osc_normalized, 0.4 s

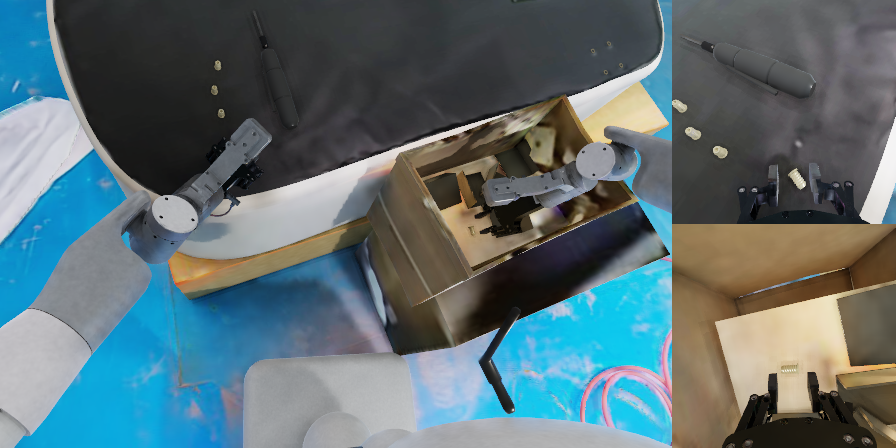R 422 -282 735, -5 34 -94, 99 14 0, 28. L 535 211 806, 75 -40 -53, -60 -75 -28, 29. Camera 154 193 1486, 33 -19 -92, -8 -98 17

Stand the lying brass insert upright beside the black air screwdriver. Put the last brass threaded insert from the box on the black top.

[-0.010, 0.016, 0.000, 0.011, -0.004, 0.056, 0.19, -0.002, -0.001, -0.006, -0.200, -0.135, 0.326, 0.19]
